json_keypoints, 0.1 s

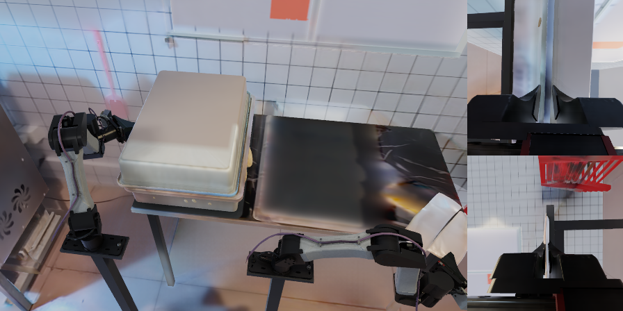R 102 -863 2, 66 -75 -2, 0 2 -100, 4. L 465 283 111, 74 -67 -7, 3 -8 100, 25. Camera -557 -222 1081, 69 8 -72, 13 -99 1
{"right": {"points": [22.3, -773.3, 3.8, 101.9, -863.4, 14.0, 101.9, -862.8, -10.3]}, "left": {"points": [376.7, 363.7, 119.7, 466.0, 281.6, 133.8, 464.8, 285.0, 88.6]}}

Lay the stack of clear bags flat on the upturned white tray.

{"right": {"points": [22.3, -773.5, 3.8, 101.9, -863.5, 12.1, 101.9, -863.1, -7.9]}, "left": {"points": [377.1, 372.4, 123.7, 465.4, 288.9, 139.3, 463.7, 292.6, 89.8]}}
